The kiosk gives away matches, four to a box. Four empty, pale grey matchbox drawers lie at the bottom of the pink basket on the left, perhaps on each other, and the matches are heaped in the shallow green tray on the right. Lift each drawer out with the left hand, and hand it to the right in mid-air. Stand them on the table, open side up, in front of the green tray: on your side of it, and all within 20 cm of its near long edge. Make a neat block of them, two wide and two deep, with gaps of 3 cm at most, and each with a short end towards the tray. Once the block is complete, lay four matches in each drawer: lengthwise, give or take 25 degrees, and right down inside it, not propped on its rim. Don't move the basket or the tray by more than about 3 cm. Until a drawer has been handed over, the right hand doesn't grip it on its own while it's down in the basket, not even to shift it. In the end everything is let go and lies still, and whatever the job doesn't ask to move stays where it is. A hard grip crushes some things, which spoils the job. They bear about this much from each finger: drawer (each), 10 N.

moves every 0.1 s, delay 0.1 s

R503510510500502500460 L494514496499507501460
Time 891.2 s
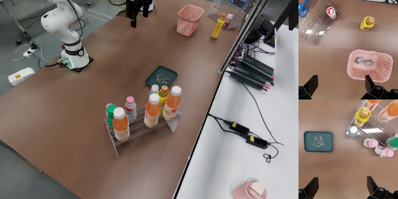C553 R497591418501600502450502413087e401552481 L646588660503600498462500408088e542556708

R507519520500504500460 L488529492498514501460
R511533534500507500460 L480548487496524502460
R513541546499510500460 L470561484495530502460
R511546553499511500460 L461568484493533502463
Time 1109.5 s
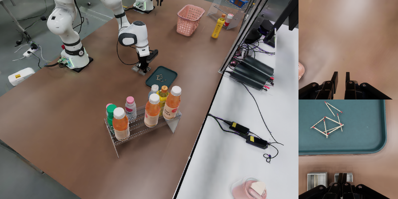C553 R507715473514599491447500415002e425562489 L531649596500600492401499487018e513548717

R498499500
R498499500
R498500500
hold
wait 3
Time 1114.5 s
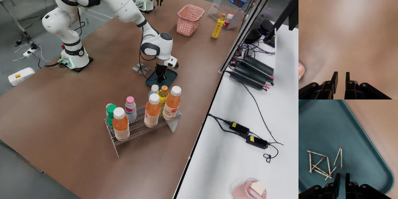C553 R533716453500600500540500408013e439578470 L531649596500600492401499487018e513548717

R498495501
R497496500
R496496500
R496496500
R496496500
R496496500
R496497500
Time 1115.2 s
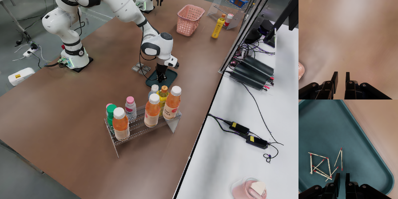C553 R533716453500600501540501408013e439578470 L531649596500600492401499487018e513548717

R495498501
R494499501
R495500501
R496500500
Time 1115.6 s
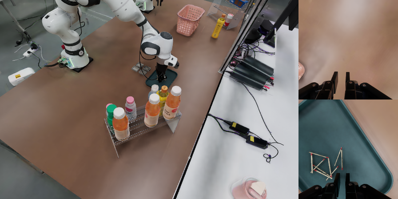C553 R533715453500600500540500408013e439578471 L531649596500600492401499487018e513548717

R498500500
hold
hold
hold
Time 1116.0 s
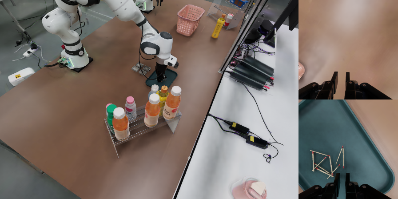C553 R532715453500600500540501408013e438578471 L531649596500600492401499487018e513548717

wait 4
R500502501
R500504501
R500506500
R501508500
R501509500
R502509500
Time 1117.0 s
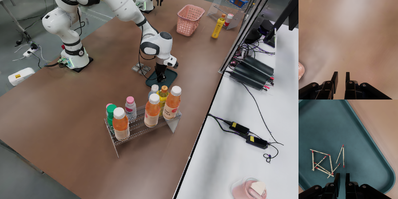C553 R531716453499600500540501408013e439578471 L531649596500600492401499487018e513548717

R503509500
R504510500
R504510500
R505510500
R505511500
R506511500
R506512500
R506512500
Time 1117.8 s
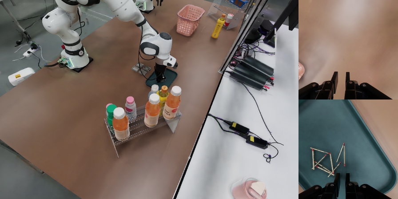C553 R530716453498600500540501408013e439578471 L531649596500600492401499487018e513548717

R506512500
R507512500
R507511500
R507511500
R507510500
R506507499
R506503498
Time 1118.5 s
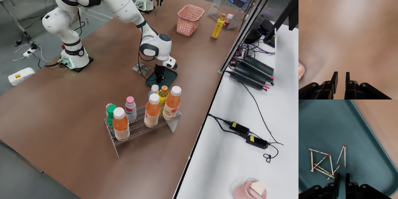C553 R531719454499600500540501408013e439579471 L531649596500600492401499487018e513548717

R505502498
R504502498
R503502499
R501502499
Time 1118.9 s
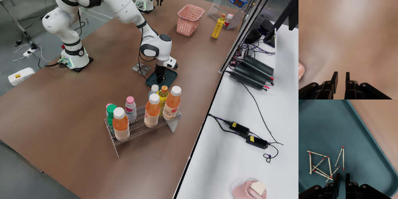C553 R532719453500600500540501408013e440579471 L531649596500600492401499487018e513548717

R500502500
R499502500
R499502500
R500501502
R500500504
R502500504
R503500505
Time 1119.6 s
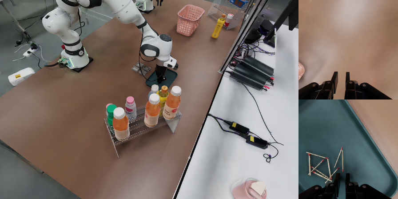C553 R533719453500600500540500408013e440580471 L531649596500600492401499487018e513548717

R504500505
R505500506
R505500506
R504500505
